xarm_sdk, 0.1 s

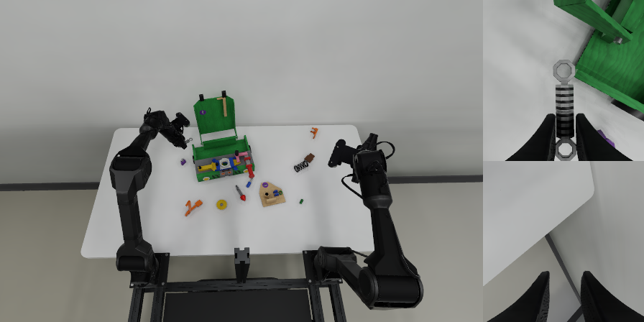R 270 -392 321, 53 -38 -76, 70 -30 64, 23. L 497 235 73, 16 -23 -96, -76 -65 3, 12. Camera -126 -9 991, 50 -1 -87, -2 -100 1
right.set_servo_cartesian([270.4, -392.0, 321.0, 139.6, 6.0, 61.9])
right.set_gripper_position(193)
left.set_servo_cartesian([496.5, 235.0, 73.0, 178.1, -16.0, -48.7])
left.set_gripper_position(105)

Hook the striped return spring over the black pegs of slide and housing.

right.set_servo_cartesian([270.3, -392.1, 320.9, 139.6, 6.0, 61.9])
right.set_gripper_position(189)
left.set_servo_cartesian([452.4, 195.4, 97.3, 180.2, -14.5, -61.3])
left.set_gripper_position(0)
